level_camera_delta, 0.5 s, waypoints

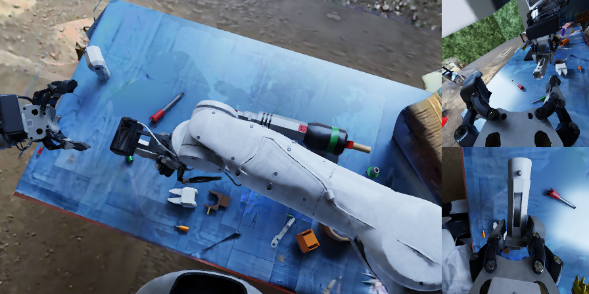R -128 742 220, -46 88 13, 26 -1 96, 43. L -278 660 283, 98 -5 18, 19 36 -91, 120. Camera 857, 0 95 31, 100 0 0

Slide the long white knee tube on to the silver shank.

R571467609501502501457 L500500500500500500501
